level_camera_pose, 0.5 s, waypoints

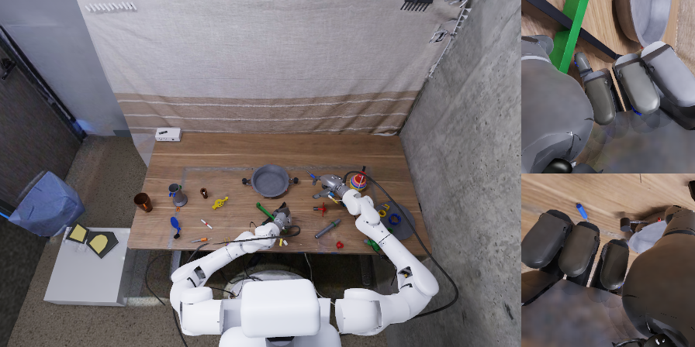R 243 1248 694, -37 93 5, -16 -1 -99, 56, tips -55 -132 234, -55 -198 235, -22 -142 136, 2 -144 130, 17 -149 127. L 50 1372 599, -50 70 51, 70 -2 71, 27, tips -72 151 214, -70 185 215, -40 150 120, -16 154 117, 1 158 112. Camera 1402, -1 84 54, 100 2 0
R561812424463593505484499401056t500500500i500500500m500500500r500500500l500500500 L512843400450570551570498571027t500500500i500500500m500500500r500500500l500500500

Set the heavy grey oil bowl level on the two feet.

R553821438467594502491499400054 L515835398452574547566494575034t500499500i499502500
